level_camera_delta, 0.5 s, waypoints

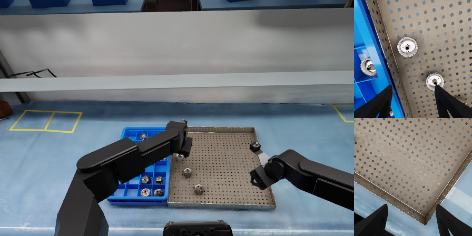R 272 703 435, -17 94 29, 86 -1 51, 60. L -12 747 581, 2 99 14, 97 1 -26, 53. Camera 843, -2 68 73, 100 3 0

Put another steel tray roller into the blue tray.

R500500500500500500501 L530521468494492499501
